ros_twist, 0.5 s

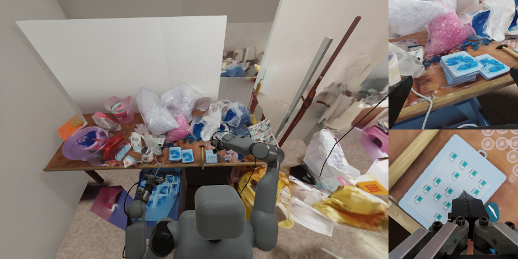R 633 -87 52, 26 23 -94, 65 -76 0, 1. L 417 324 181, 93 -27 -25, -28 -96 0, 100. Camera -119 67 1186, 67 1 -74, -1 -100 -2

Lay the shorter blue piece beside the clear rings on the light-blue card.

right_twist: {linear: {x: -0.005, y: -0.061, z: 0.003}, angular: {x: -0.01, y: 0.01, z: 0.09}}
right_gripper: {position: 0.024}
left_twist: {linear: {x: 0.000, y: 0.000, z: 0.000}, angular: {x: 0.00, y: 0.00, z: 0.00}}
left_gripper: {position: 0.100}
